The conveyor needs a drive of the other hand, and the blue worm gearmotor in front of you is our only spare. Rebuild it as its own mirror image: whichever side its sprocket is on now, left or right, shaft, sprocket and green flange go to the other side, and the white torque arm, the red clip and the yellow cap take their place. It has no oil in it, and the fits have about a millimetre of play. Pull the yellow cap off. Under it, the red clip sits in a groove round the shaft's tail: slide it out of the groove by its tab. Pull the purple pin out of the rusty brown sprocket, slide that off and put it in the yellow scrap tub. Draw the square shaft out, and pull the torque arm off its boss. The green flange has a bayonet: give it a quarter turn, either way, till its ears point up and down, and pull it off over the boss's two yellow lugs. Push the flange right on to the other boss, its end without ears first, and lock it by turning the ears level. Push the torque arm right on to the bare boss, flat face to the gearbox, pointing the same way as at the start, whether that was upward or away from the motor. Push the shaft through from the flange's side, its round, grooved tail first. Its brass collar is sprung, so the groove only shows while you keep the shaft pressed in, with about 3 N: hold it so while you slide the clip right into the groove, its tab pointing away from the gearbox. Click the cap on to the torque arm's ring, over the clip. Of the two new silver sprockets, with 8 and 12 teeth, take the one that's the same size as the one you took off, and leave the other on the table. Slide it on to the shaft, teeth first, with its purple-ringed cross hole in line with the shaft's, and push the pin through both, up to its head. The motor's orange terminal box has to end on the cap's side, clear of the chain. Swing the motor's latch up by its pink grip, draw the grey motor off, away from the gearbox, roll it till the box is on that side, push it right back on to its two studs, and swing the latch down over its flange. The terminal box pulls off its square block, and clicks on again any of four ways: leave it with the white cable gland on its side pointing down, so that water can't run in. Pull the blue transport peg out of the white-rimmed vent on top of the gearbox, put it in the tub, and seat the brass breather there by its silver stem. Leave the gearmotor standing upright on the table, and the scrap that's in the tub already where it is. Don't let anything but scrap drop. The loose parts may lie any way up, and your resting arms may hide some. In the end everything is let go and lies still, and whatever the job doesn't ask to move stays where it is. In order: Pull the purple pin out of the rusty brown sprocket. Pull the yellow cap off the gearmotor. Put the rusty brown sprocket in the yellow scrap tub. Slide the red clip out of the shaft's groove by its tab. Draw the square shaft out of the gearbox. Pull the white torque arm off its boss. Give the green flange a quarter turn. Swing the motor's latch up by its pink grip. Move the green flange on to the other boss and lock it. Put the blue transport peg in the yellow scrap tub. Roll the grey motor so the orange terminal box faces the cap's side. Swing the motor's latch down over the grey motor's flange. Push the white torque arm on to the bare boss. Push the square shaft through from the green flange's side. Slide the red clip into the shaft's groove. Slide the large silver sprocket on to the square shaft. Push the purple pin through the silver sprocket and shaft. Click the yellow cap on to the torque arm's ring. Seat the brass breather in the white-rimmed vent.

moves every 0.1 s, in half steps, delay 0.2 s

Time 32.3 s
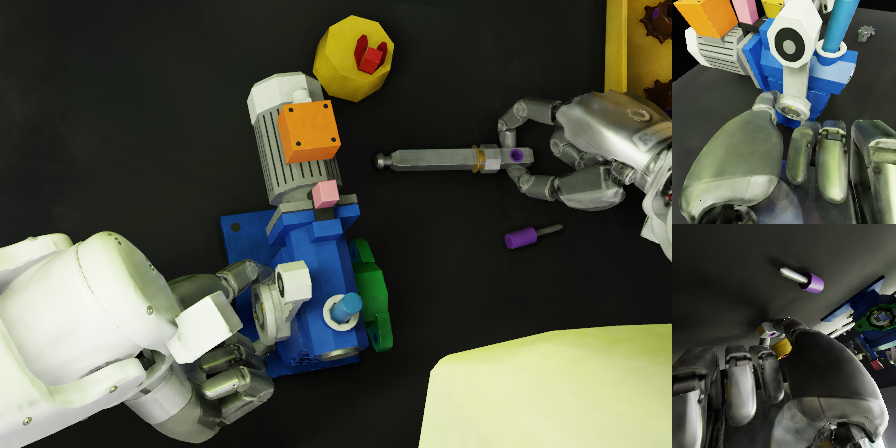C568 R597723340454589498507502400013e653625270 L534706295583526548516572433053e438631245

L533500510
L532500508
L518500505
L504500500
L500500500
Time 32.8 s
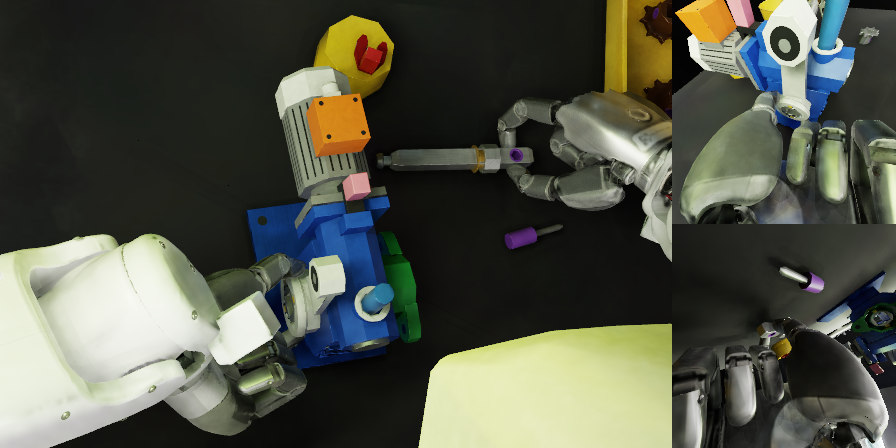C568 R597723340454589498507502400013e653625270 L540707297583525549515575435053e441633249

hold
L494498500
L488498497
L478500496
L470500494
L470500494
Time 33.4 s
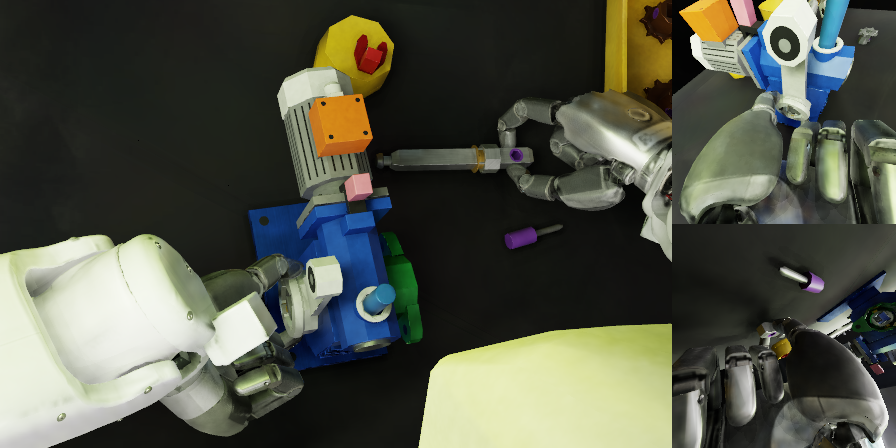C568 R597723340454589498507502400013e653625270 L539706297584525549515575435053e440633248

L474500496
L486500499
hold
hold
hold
